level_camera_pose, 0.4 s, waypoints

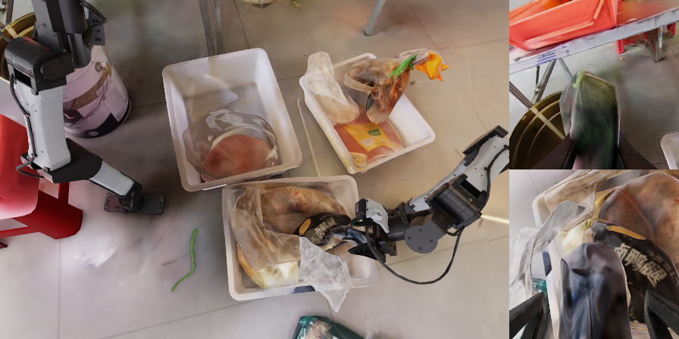R 258 767 147, -73 68 -5, 22 30 93, 78. L -384 480 585, -31 27 91, 93 31 22, 22. Camera 1020, 1 92 40, 100 -1 0
R565692287427568495522530593078 L404620396469527591593531522022

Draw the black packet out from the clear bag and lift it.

L403620398465527589591533526000
